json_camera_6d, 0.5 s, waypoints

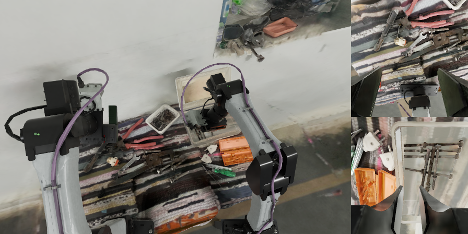R 144 42 810, -29 51 81, -31 -85 43, 24. L -228 51 611, 1 -5 100, 100 2 0, 87. Camera 875, -1 -44 -90
{"right": {"position": [0.144, 0.042, 0.810], "rotation": [-0.905, 0.123, -0.406, -0.308, -0.849, 0.429], "gripper": 0.024}, "left": {"position": [-0.228, 0.051, 0.611], "rotation": [0.017, -0.999, -0.049, 1.000, 0.017, -0.005], "gripper": 0.087}}

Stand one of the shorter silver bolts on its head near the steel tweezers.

{"right": {"position": [0.060, 0.157, 0.760], "rotation": [-0.641, -0.057, -0.765, -0.429, -0.800, 0.419], "gripper": 0.032}, "left": {"position": [-0.227, 0.051, 0.611], "rotation": [0.017, -0.999, -0.049, 1.000, 0.017, -0.005], "gripper": 0.087}}
